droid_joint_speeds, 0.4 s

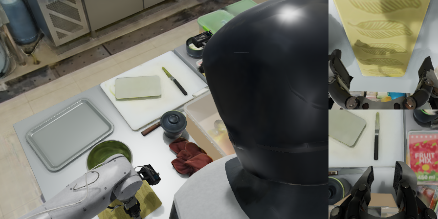R joints 2 -39 1 -95 -3 33 41, 595 -214 197, 69 15 -71, 21 -98 0, 35. L joints 27 -30 -2 -127 34 -7 -76, 252 211 27, 2 1 -100, -97 -25 -2, 120. Camera -78 218 969, 56 -23 -80, -37 -93 0

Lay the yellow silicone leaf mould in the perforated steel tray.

[0.00, 0.00, 0.00, 0.00, 0.00, 0.00, 0.00, 0.70, 0.03, -0.04, 0.03, 0.08, 0.05, -0.01, 0.05, 0.00]
